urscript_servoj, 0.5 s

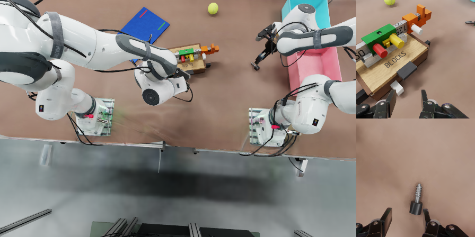R joints -108 21 109 -160 -27 144 -17, 347 -448 88, -9 9 -99, 69 -71 -13, 48. L joints -92 4 14 -142 81 152 -122, 167 4 141, 58 -33 -74, -50 -87 0, 40. Camera -246 9 1035, 22 1 -98, 6 -100 0
servoj([-1.8803, 0.3612, 1.9089, -2.7910, -0.4668, 2.5211, -0.2924]) # right
rq_move(110) # right
servoj([-1.6029, 0.0659, 0.2457, -2.4815, 1.4112, 2.6612, -2.1267]) # left
rq_move(136) # left

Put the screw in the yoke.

servoj([-1.9095, 0.4150, 1.8096, -2.8050, -0.4126, 2.5370, -0.3202]) # right
rq_move(112) # right
servoj([-1.6017, 0.0659, 0.2443, -2.4815, 1.4112, 2.6612, -2.1267]) # left
rq_move(134) # left
